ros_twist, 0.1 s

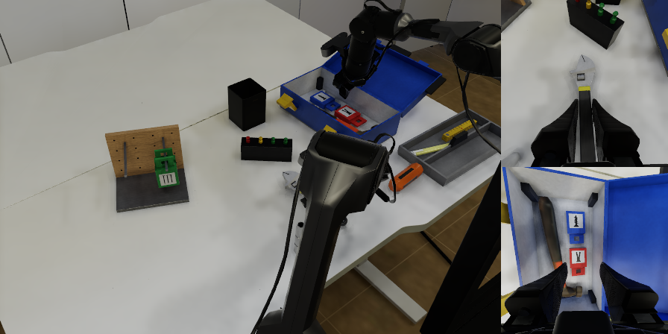R 495 -279 104, 24 -18 -95, 7 -98 20, 53. L 304 -5 32, 57 4 -82, 8 -100 1, 21. Camera -230 524 803, 61 -41 -68, -56 -83 0

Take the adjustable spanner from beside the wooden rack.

right_twist: {linear: {x: 0.000, y: 0.000, z: 0.000}, angular: {x: 0.00, y: 0.00, z: 0.00}}
right_gripper: {position: 0.052}
left_twist: {linear: {x: -0.005, y: 0.003, z: 0.002}, angular: {x: 0.00, y: 0.00, z: 0.00}}
left_gripper: {position: 0.000}
